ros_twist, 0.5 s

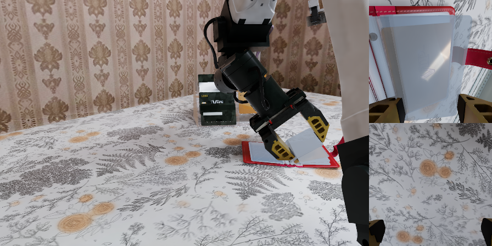R 267 -226 171, 18 7 -98, 34 -94 -1, 92. L 210 44 33, -54 -37 -75, -59 -47 66, 49. Camera -8 536 228, 69 -65 -30, -69 -73 0

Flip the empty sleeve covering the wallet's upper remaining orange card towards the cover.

right_twist: {linear: {x: 0.000, y: 0.000, z: 0.000}, angular: {x: 0.00, y: 0.00, z: 0.00}}
right_gripper: {position: 0.091}
left_twist: {linear: {x: -0.005, y: -0.003, z: 0.013}, angular: {x: 0.01, y: -0.01, z: 0.01}}
left_gripper: {position: 0.072}
